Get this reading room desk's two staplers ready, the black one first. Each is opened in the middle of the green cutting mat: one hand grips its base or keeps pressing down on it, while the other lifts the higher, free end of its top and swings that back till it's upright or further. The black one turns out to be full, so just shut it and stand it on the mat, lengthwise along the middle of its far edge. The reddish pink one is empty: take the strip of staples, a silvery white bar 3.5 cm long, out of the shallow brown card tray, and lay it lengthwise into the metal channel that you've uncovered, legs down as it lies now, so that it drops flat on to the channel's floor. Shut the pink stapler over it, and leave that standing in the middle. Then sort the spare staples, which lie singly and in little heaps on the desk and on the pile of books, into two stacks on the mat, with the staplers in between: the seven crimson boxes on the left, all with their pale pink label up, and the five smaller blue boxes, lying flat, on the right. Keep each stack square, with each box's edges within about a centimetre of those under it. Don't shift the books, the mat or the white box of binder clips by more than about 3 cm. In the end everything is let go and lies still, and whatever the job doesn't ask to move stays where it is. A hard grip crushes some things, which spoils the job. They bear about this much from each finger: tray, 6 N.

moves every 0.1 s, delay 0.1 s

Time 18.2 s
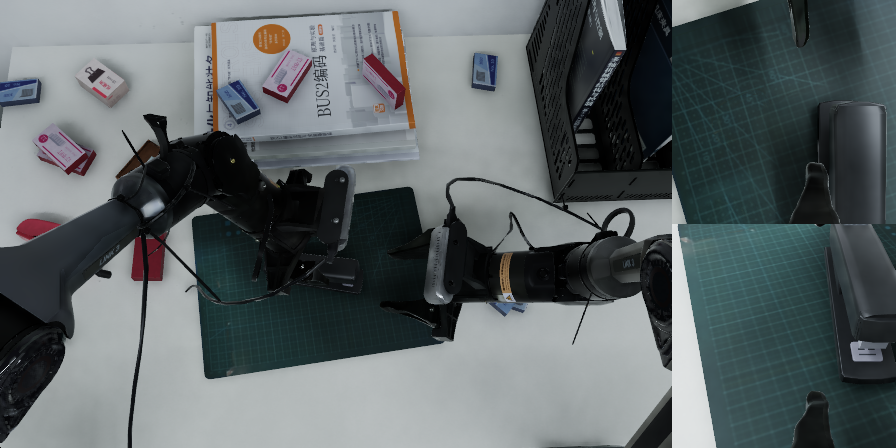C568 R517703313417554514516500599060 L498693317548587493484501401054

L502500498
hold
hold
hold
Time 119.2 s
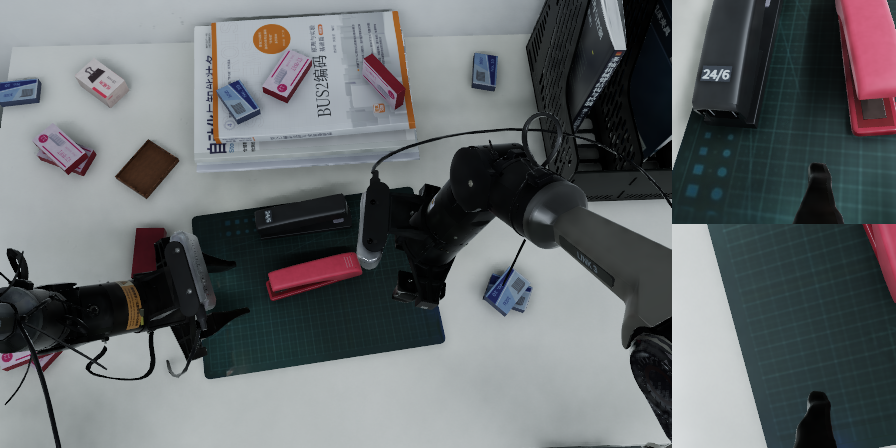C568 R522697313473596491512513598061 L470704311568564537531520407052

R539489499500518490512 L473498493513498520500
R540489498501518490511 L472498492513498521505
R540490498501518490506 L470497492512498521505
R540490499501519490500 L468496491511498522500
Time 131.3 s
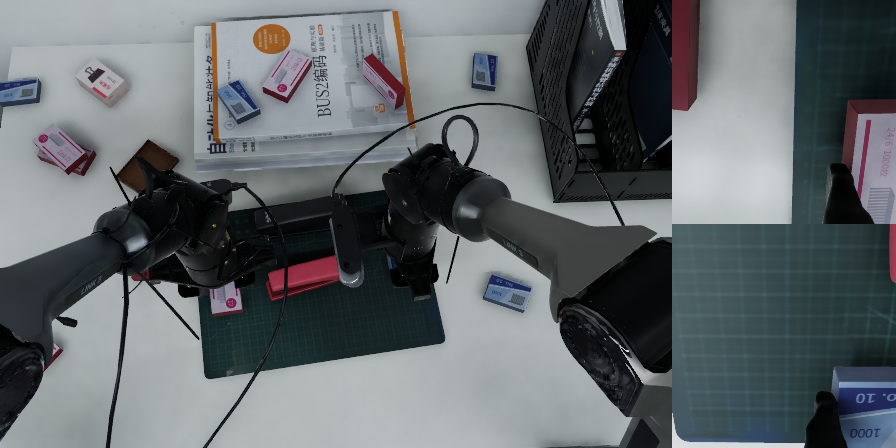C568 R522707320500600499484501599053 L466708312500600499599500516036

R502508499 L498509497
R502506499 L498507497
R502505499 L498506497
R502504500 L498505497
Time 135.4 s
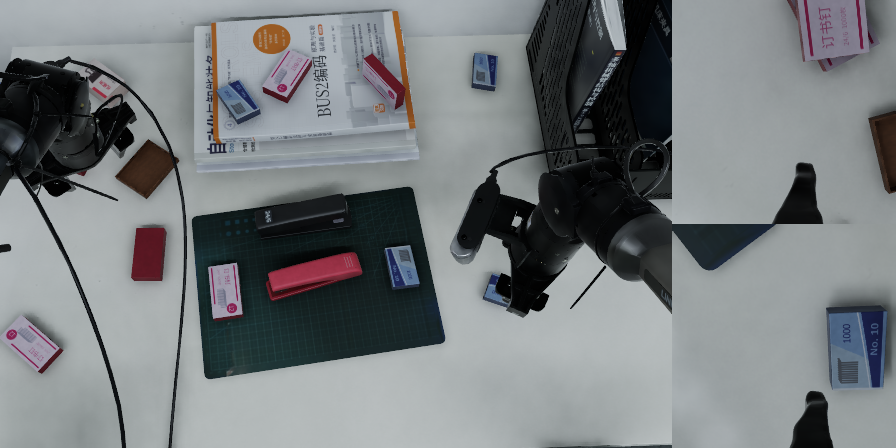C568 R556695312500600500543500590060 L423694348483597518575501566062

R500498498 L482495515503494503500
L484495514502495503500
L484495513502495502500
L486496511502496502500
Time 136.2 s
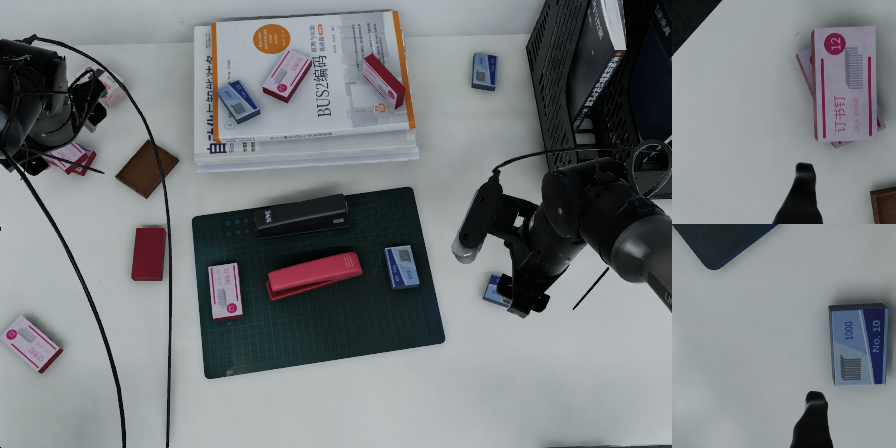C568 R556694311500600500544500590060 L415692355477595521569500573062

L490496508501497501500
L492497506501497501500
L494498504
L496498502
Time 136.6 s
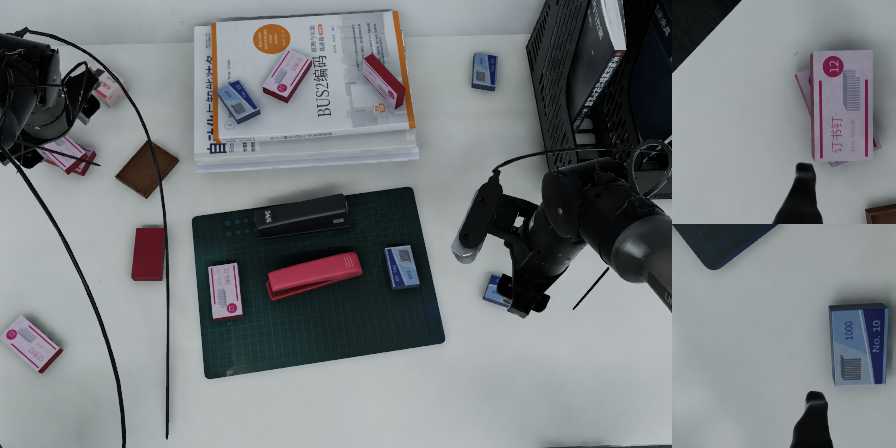C568 R556694311500600500544500590060 L413692357477595523567499574062

L496498502
L496498502
L496498502
L497498501
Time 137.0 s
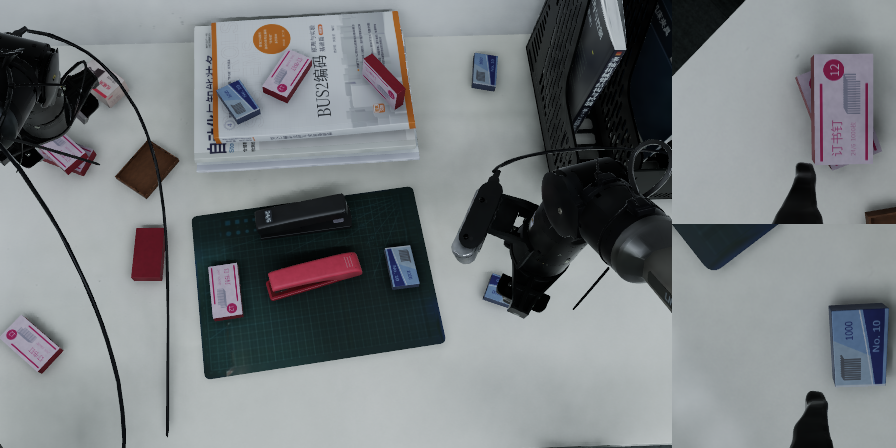C568 R556694311500600500544500590060 L412692357476594523567499575062

L498499501
L500499500
L500500500
hold
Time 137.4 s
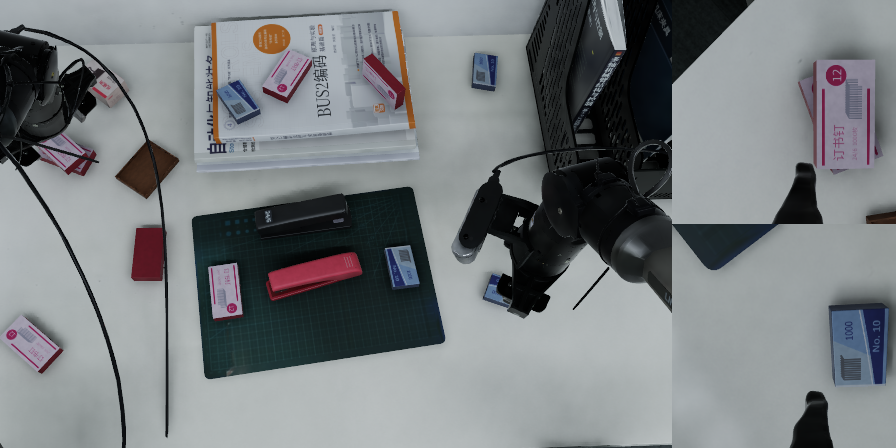C568 R556694311500600500544500590060 L412691357475594522566499575062

R500509500500498500500 L498508503
R499518501500496500500 L495517505500498500500
R499528501500493500500 L492525507
R499534504500491500500 L491529509501497500500
R499534504501492500500 L491528509
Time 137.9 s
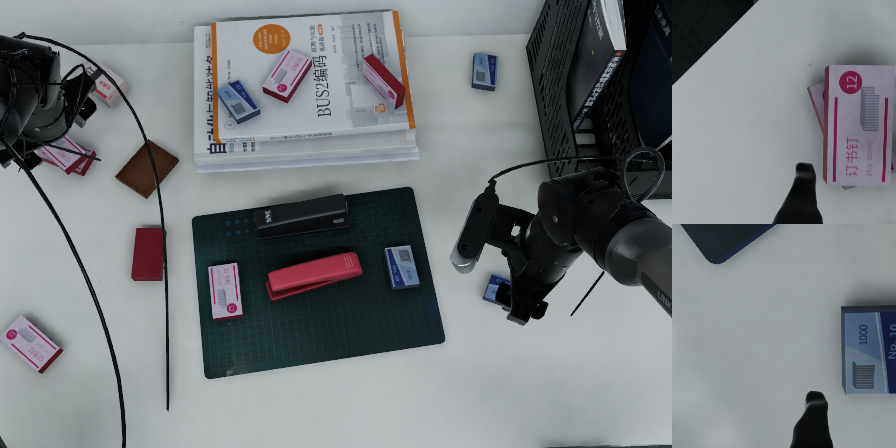C568 R556700310500600499540501591060 L410697358475595520564501577062

R499532504501495500500 L492528508
R499527504501497500500 L494523506
R499522504 L496520504
R500514504 L498513502
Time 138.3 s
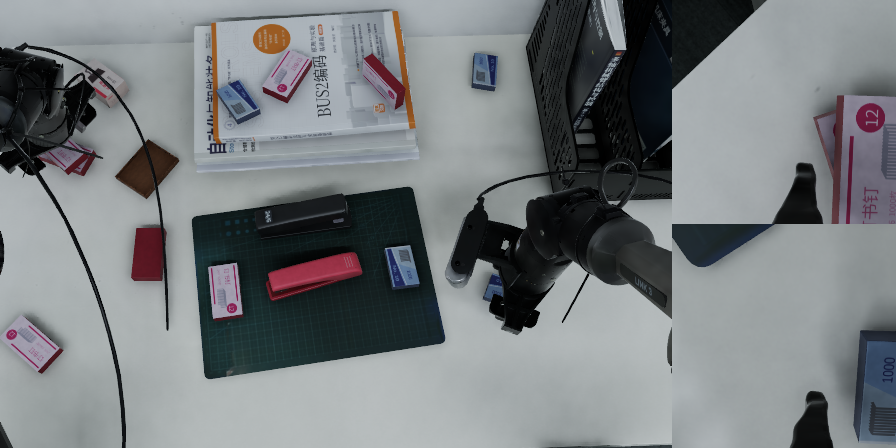C568 R555709310500600499536502593060 L407705361474594521563500578062

R500509503 L500507500
R500505502 L501504499
R500505502 L501503499
R500504502500498500494 L501503499500500500494
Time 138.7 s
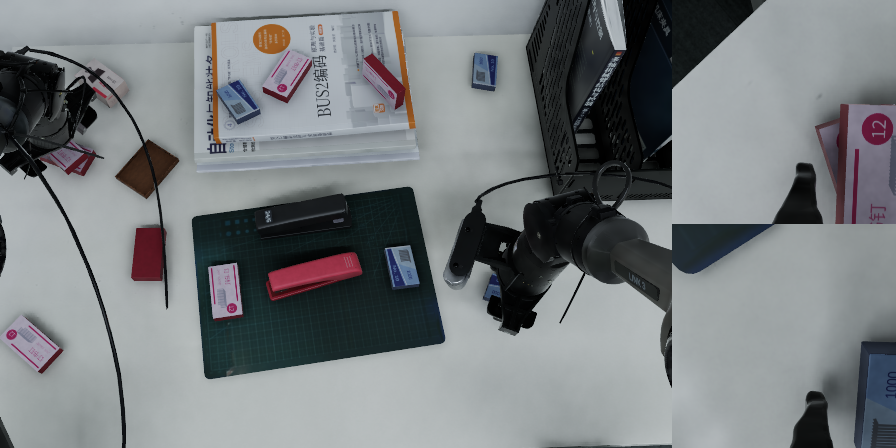C568 R555710311499600499536501593060 L407707361474594521563500578062

R500504502500498500494 L501503499500500500494
R500503501500499500489 L501503499500500500489
R500502501500500500489 L501502499500500500489
R500501501500500500489 L501501499500500500489
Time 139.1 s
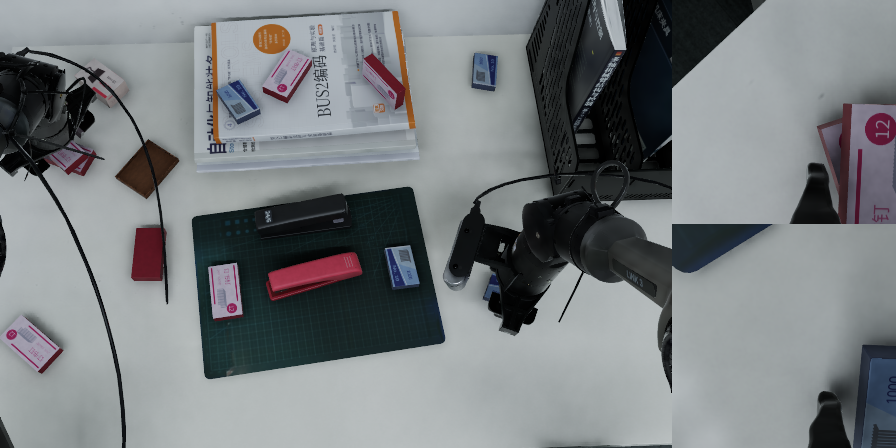C568 R555711311499600499535501594049 L407707361474594521563500578051

R500500500500500500489 L501500500500500500489
R500500500500500500489 L500500500500500500489
R500500500500500500489 L500500500500500500489
R500500500500500500489 L500500500500500500489
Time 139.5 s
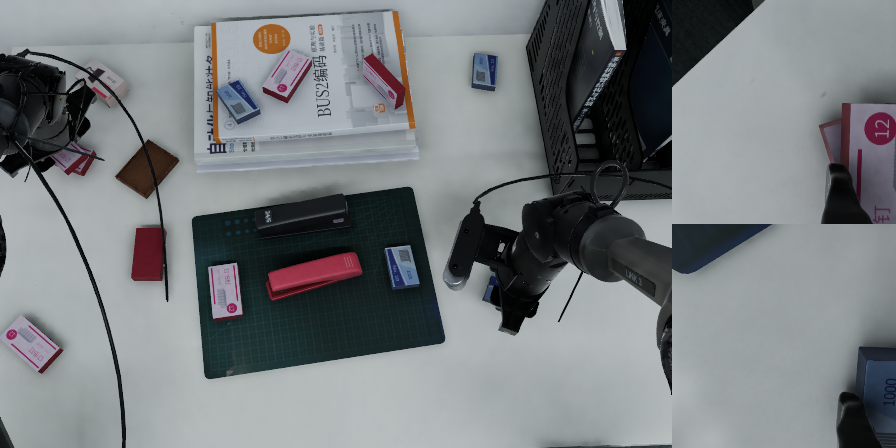C568 R555712311499600499535501594034 L407707361474594521563500578037

R500500500500500500489 L500500500500500500494
R500500500500500500494 L500500500500500500494
R500500500500500500494 L500500500500500500494
R500500500500500500494 L500500500500500500505
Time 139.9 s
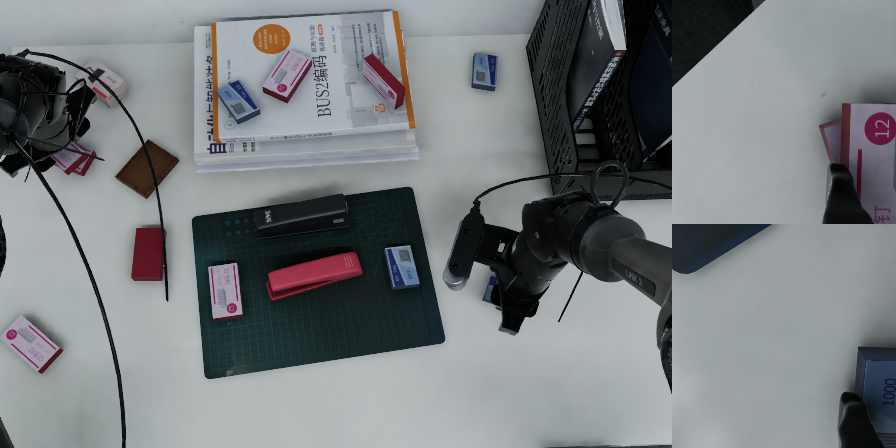C568 R555712311499600499535501594033 L407707361474594521563500578036

R500500500500500500505
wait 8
R500489500 L501489500
R499479500500501500500 L501479499
R491475504500508500500 L509476492499502500500
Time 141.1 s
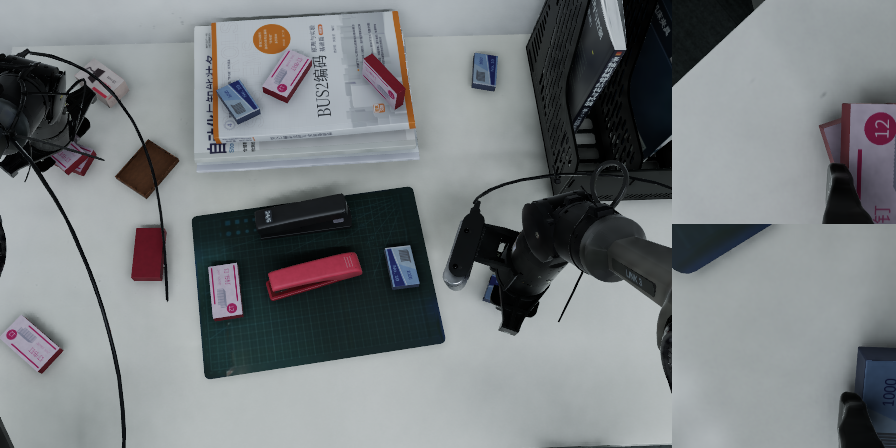C568 R555710311500600498535502594033 L406707360474594520562501578036

R482475508501516500500 L517475486499504500500
R475482510501522500500 L525481482500506500500
R473487511501524500500 L530491477498507499500
R473491511500525500500 L531496475498508499500
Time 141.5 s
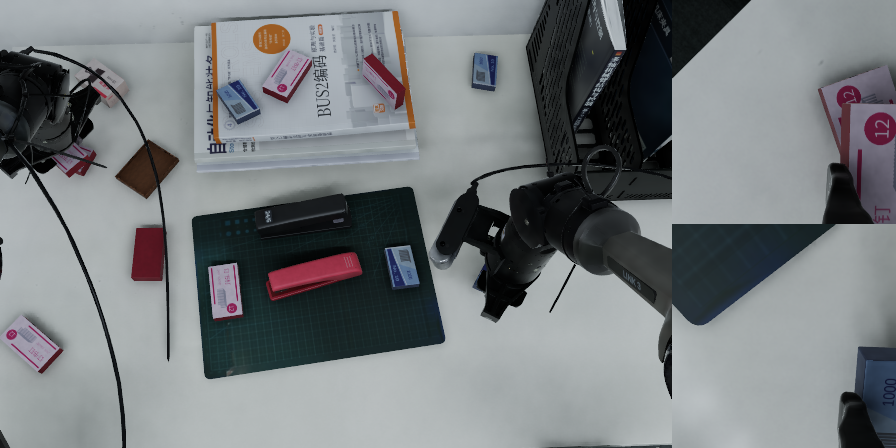C568 R550705313499600499550501587033 L411702356474595520566502575036

R473494509499525500500 L530496476499508500500
R473495508499526500500 L530495478500508500500
R474495508499526500500 L529495479501508500500
R474495508500526500500 L529495479501508500500
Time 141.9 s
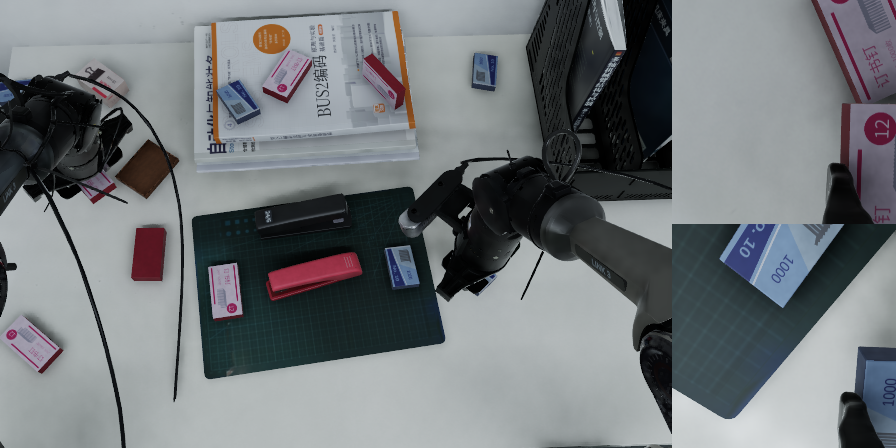C568 R542704316500600499572501570033 L421702347476595518572505569036

R474495508500525500500 L528495479501509500500
R474495508500525500500 L529495479502509500500
R475495508500525500500 L529495479502510500500
R475495508500525500500 L529496479502510499500
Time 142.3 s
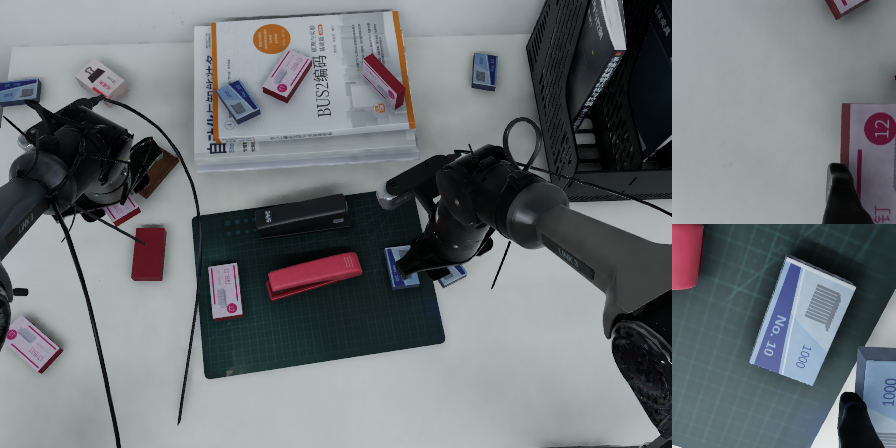C568 R532703319499600500590501544033 L431702339477595521580506560036

R475495508500525500500 L528496478502510499500
R477495507500523500500 L528496478502510499500
R480495506500521500500 L529496478502511499500
R487496503500513500500 L529496478502511499500
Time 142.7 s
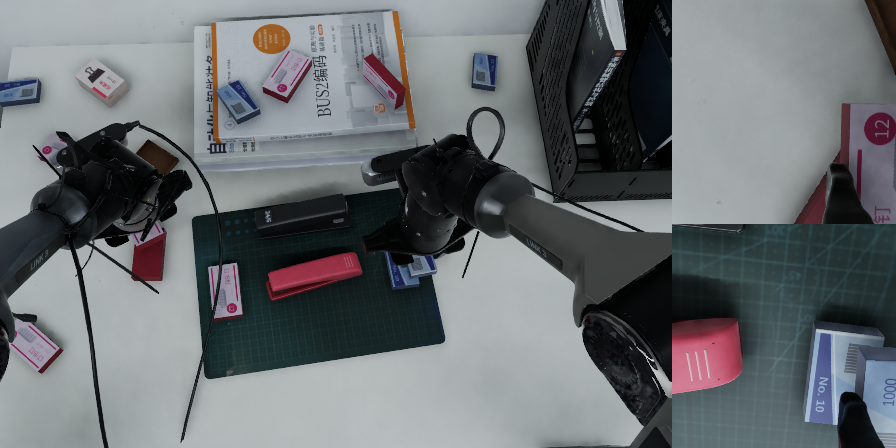C568 R525703321499600500598501519033 L441702331481595523586505551036

R493496501500507500500 L529496478502512499500
R497497500 L529496478502512499500
R498496500 L529496478502512499500
R498496500 L528497478503512498500
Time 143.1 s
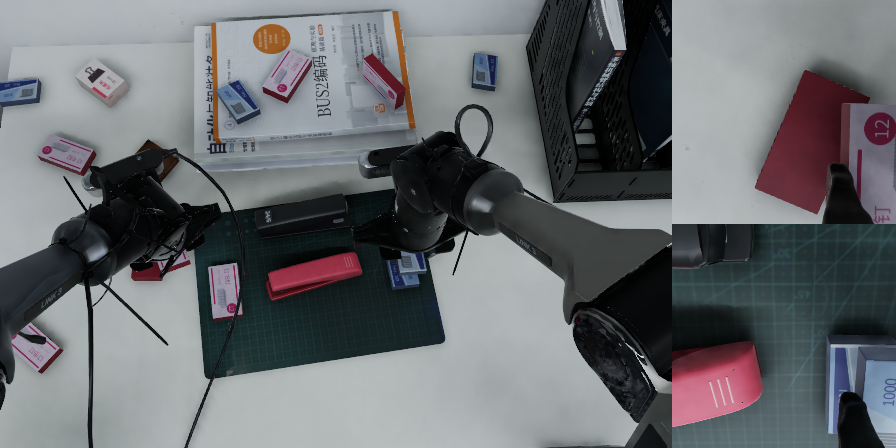C568 R524703322499600500599501514033 L449702324484595526592505540036

R498497500 L526497480503511498500
R498497500 L519496486502508498500
R499498501 L517496488502507499500
L515496489502507499500
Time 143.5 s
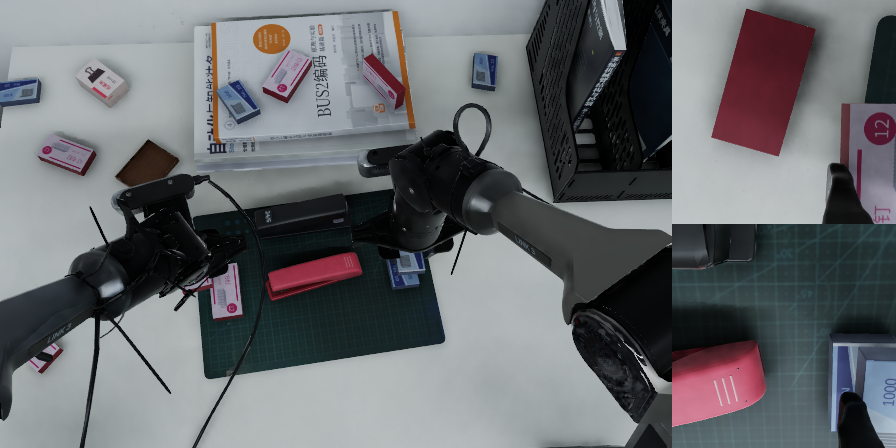C568 R523702322499600500599501513033 L457702318488595529596503528036

L514497490502506499500
L512496492502505498500
L510496494501504498500
L509496494501504499500
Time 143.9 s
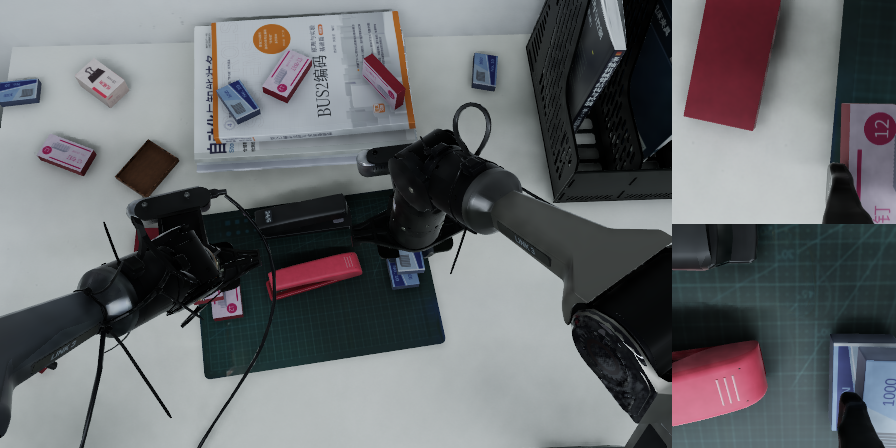C568 R523702322499600500599501513033 L460702315490595531597502523036

L508497494501504499500
L508497493501504499500
L508497494501503499500
L506496497501502499500
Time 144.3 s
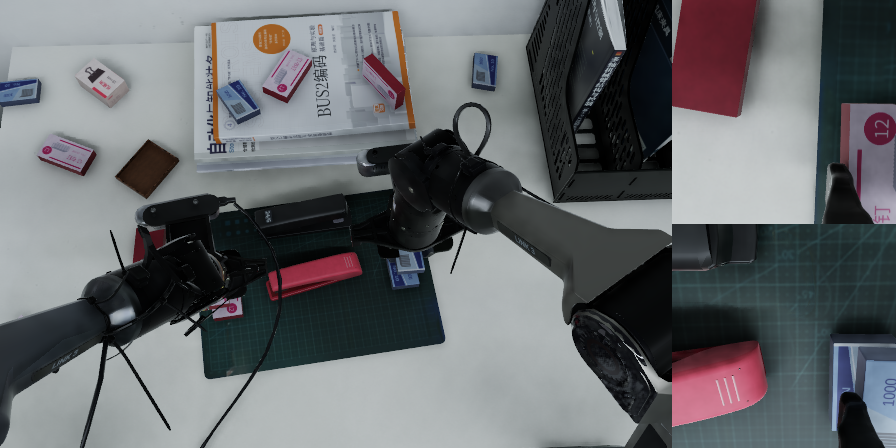C568 R523702322499600500599501513033 L463702313492595531598502519036

L504496499
L502496500
L502496500
L502496500
L502496500
L502497500
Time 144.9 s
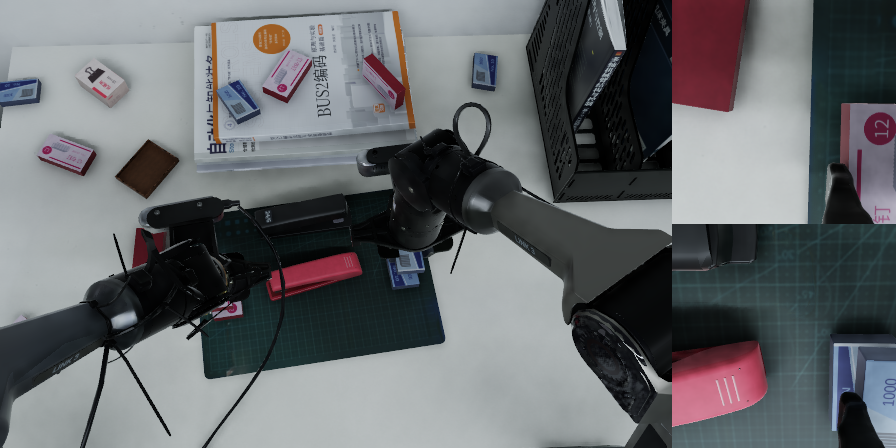C568 R523702322499600500599501513033 L464702313492595532598502518036

L501498500
hold
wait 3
R498506496500499500500 L504505499500501500500
R496512493500498500500 L507510499500502499500
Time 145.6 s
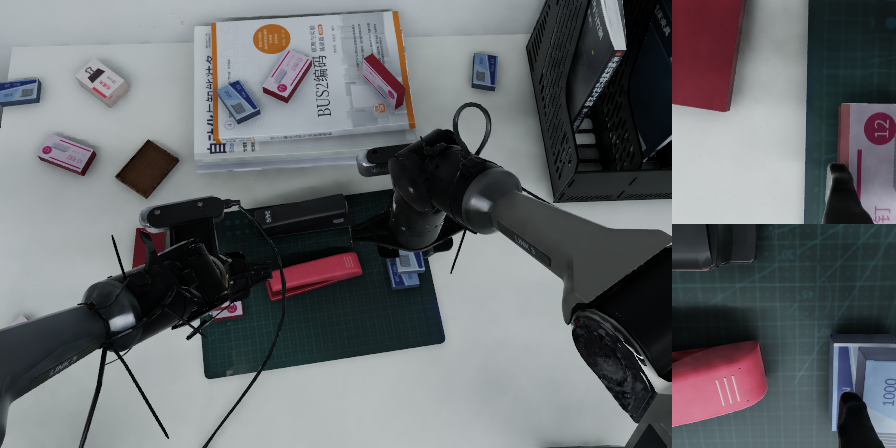C568 R523702322499600500599501513033 L464702313493594532598501518036

R497515493 L506513499
R499517495 L503516499
R500514497 L501514499
R500510498 L500511499
